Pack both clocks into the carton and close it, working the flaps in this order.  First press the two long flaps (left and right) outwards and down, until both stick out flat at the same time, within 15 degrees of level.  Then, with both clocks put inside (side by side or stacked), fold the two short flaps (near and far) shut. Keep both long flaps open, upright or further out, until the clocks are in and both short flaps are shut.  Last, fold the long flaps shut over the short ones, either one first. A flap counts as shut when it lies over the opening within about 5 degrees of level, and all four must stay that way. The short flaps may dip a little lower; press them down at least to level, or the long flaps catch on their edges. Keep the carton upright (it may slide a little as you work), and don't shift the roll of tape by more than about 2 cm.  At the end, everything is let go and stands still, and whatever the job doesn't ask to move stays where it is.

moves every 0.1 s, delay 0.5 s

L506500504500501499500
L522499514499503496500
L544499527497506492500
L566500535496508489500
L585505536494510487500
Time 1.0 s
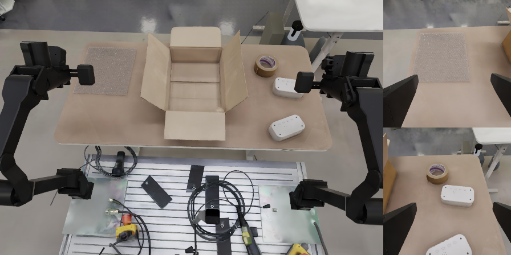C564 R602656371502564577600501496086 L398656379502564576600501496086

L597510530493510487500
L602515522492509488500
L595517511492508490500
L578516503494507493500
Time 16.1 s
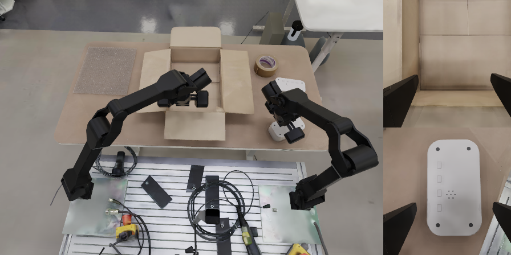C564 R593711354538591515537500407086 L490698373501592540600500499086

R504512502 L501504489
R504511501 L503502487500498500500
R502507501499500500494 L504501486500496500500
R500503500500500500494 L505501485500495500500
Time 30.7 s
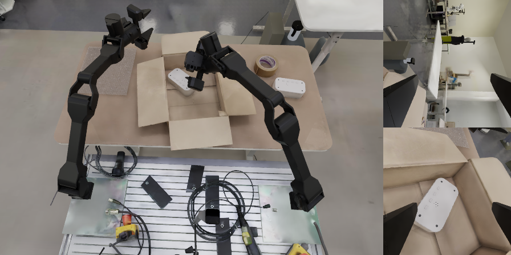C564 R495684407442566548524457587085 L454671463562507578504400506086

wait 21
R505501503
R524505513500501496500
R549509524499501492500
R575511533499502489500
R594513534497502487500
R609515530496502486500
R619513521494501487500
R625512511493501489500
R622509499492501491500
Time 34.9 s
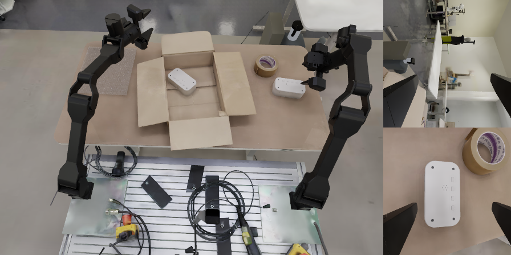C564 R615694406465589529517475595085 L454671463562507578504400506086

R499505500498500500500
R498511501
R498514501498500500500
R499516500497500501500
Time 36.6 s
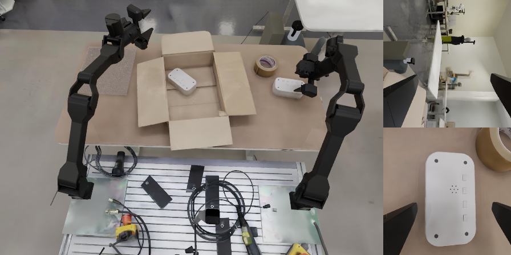C564 R613710407464590523517482597085 L454671463562507578504400506086

R495513503
R496513503
R496511503
R499506501500500500494
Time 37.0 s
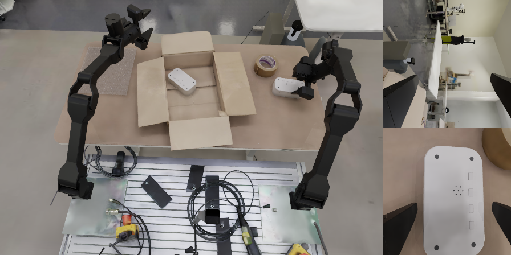C564 R612715408463591521517485597085 L454671463562507578504400506086

R500503500500500500494
R501501500500500500488
R500501500500500500488
R500496500500500500488
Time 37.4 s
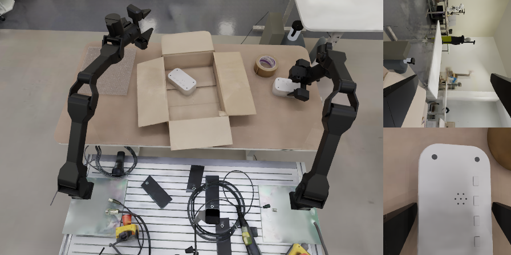C564 R610720409463591520517485597085 L454671463562507578504400506086

R501492499500501500488
R500488500500500500488
R500486500500500500494
R500485500500500500494
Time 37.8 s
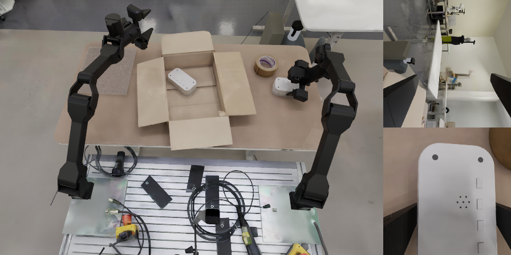C564 R610721409463591520517485597077 L454671463562507578504400506086

R500485500500500500494
R500484500502500499504
R500484500
R500485500502500500500
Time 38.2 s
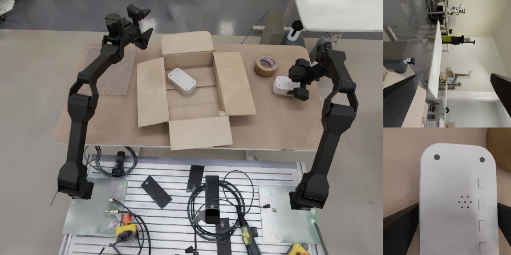C564 R610718409463591520517485597074 L454671463562507578504400506086

R500484500503500500500
R500484500503500500500
R500484500503500499500
R500485500
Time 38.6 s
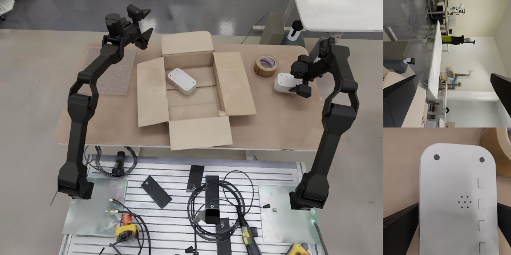C564 R610713409463591521517485597074 L454671463562507578504400506086

R500484500503500499500
R500484500503500499500
R499485500503500500500
R500485500
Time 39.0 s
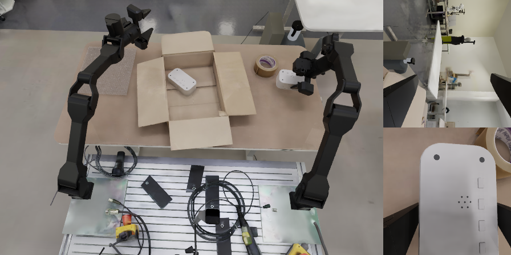C564 R610707409464590524517481597074 L454671463562507578504400506086

R500484500503499500500
R500483500503499499500
R500484500503500499500
R500490501
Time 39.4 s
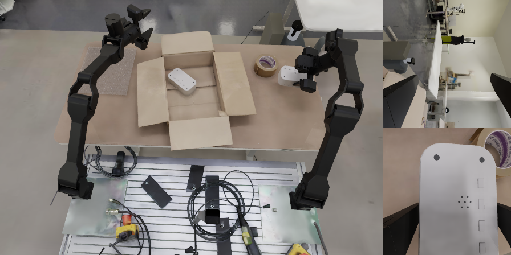C564 R610702409465590527517478596074 L454671463562507578504400506086

R500495500
hold
hold
hold
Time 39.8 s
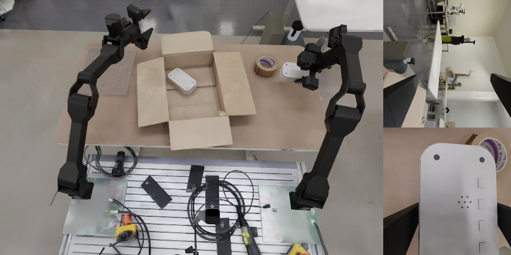C564 R610696409465589529517475595074 L454671463562507578504400506086

hold
R493498501
R473498502499499502500
R446497503498498504500
R422495500497498505500
R403494493496497506500
R391493484494496507500
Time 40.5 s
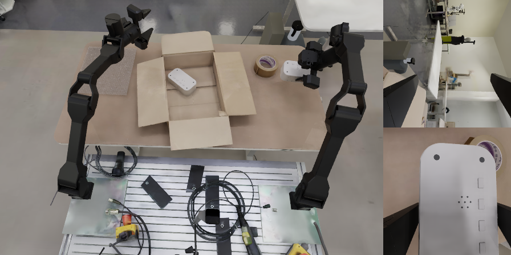C564 R610694409466589530517474595074 L454671463562507578504400506086

R385492473493496508500
R386491462493496508500
R393492452492496507500
R405492449492496506500
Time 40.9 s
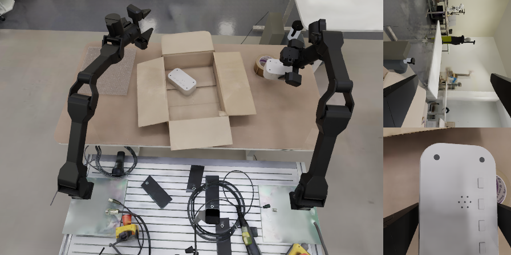C564 R586693411461588527515477596074 L454671463562507578504400506086

R423492451493497505500
R444494459495498504500
R467497474496499502500
R488500491
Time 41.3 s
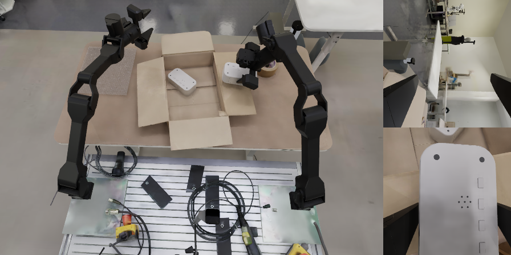C564 R541690401451586517512487598074 L454671463562507578504400506086

hold
hold
hold
hold
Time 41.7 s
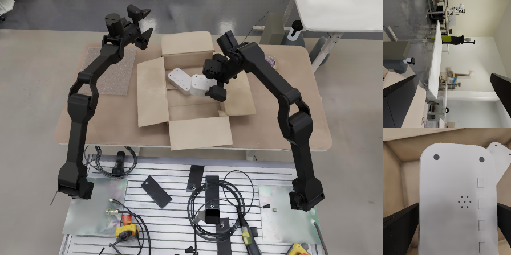C564 R511687384446584509509496600074 L454671463562507578504400506086

hold
hold
hold
hold
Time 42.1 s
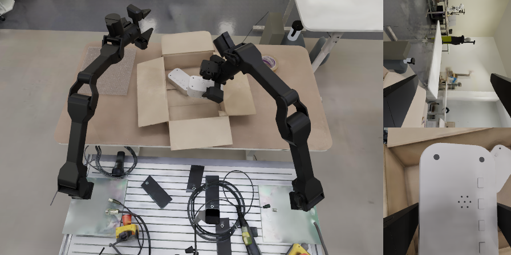C564 R510687383446584508509497600074 L454671463562507578504400506086

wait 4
R500505500 L500506500
R499511501500499499500 L500511500
R498515502 L500515500
R498514502500499498500 L500515501
R498515501499500497500 L501515501
R499515502 L501514501
R499514502499500498500 L502514500
R498515502 L502514500
R497514501499499498500 L502515501
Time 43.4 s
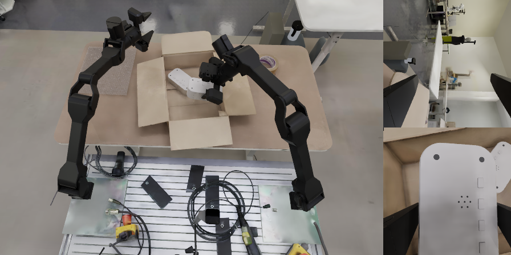C564 R510691383446584507508497600074 L454675463562507578504400506086

R498515502 L502515501
R498514502500500498500 L501511501
R499515501499500498500 L502509500
R499515502499500497500 L502507500
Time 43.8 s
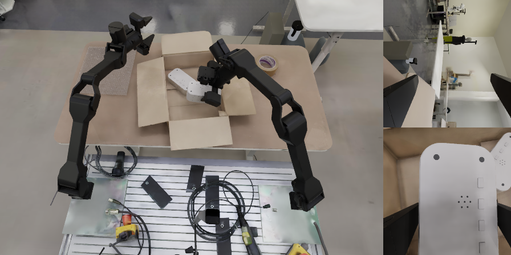C564 R509697384449586506508498600074 L454681463562507578504400506086

R498515501 L501504500
R498514501500499498500 L501505500
R498515501 L501504500
R498514502499499498500 L501504500
